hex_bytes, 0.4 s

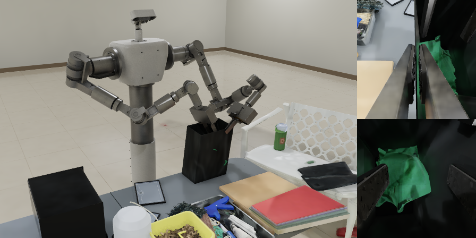R 192 759 1839, 44 90 5, 50 -20 -84, 64. L 268 735 1829, -65 67 -36, -50 -1 87, 3. Camera 1020, 0 34 94, 100 0 0

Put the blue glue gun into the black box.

8018117A2800800800557800800800800800800FFF
